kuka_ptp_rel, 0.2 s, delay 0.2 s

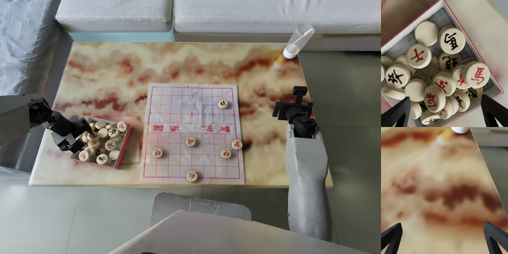R joints 6 -8 0 98 0 -39 -1, 599 -289 123, 80 -9 -59, 0 -99 15, 89. L joints 38 90 -82 -103 -16 -24 47, 315 504 128, -11 -20 -97, -79 61 -4, 76. Torso joints -485. Base. Head 8 68. Camera 154 66 822, 37 5 -93, 15 -99 0

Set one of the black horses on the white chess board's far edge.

L: PTP_REL {A1 -0.45, A2 -0.64, A3 -0.51, A4 -1.82, A5 -7.28, A6 -2.38, A7 -0.69}
L: GRIP(53.3)
